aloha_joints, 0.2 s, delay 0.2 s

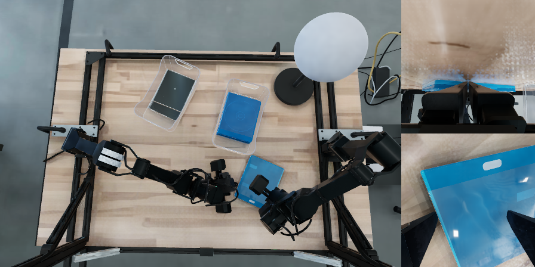R joints 42 103 56 -42 13 -13, -167 -217 23, 16 19 -97, 56 79 25, 80. L joints -20 137 82 17 -22 -17, -139 -105 10, 10 -81 -57, 99 13 -1, 0. Camera -146 25 1012, 20 0 -98, 2 -100 0
[-0.343, 2.400, 1.439, 0.296, -0.380, -0.295, 0.00, 0.725, 1.804, 0.981, -0.725, 0.231, -0.224, 1.00]

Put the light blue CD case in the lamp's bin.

[-0.338, 2.401, 1.438, 0.293, -0.368, -0.288, 0.00, 0.666, 1.709, 0.897, -0.614, 0.209, -0.273, 1.00]
